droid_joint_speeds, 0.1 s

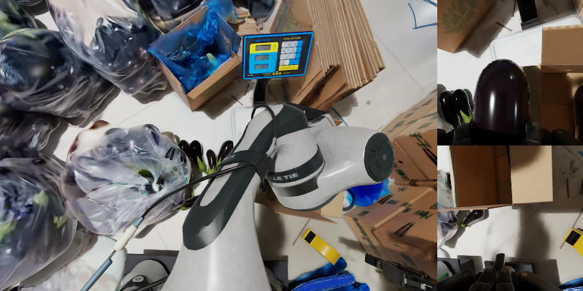R joints -2 -40 -53 -142 -6 97 -30, 214 -441 431, 10 49 -87, -19 -85 -50, 0. L joints -37 24 -6 -99 24 123 -49, 531 -196 346, 24 19 -95, -11 -97 -22, 53. Camera 419 -36 927, 15 0 -99, 4 -100 1

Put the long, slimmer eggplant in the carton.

[0.00, 0.00, 0.00, 0.00, 0.00, 0.00, 0.00, 1.00, -0.32, 0.43, -0.09, 0.76, 0.08, -0.44, -0.08, 0.84]
